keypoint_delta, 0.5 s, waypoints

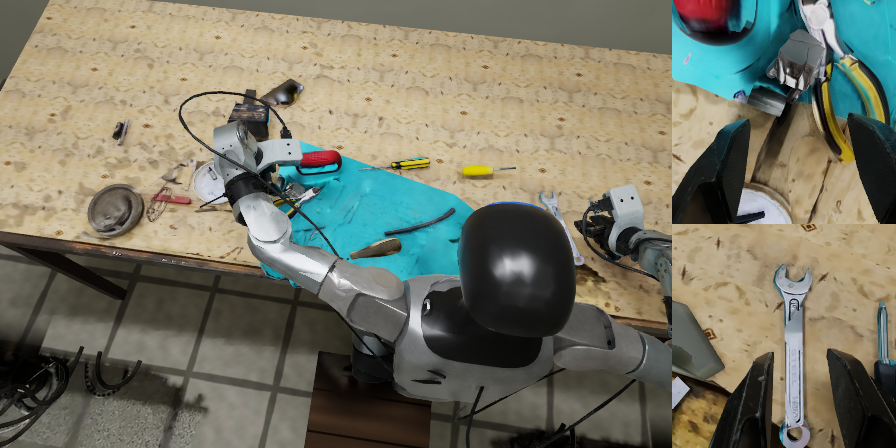R 483 780 330, -16 75 64, 97 1 23, 27. L -127 799 428, 29 96 5, 18 0 -98, 52. Camera 860, 0 92 38, 100 0 0

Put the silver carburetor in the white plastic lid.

R500500500496500499504500501 L502500500501500498500499507
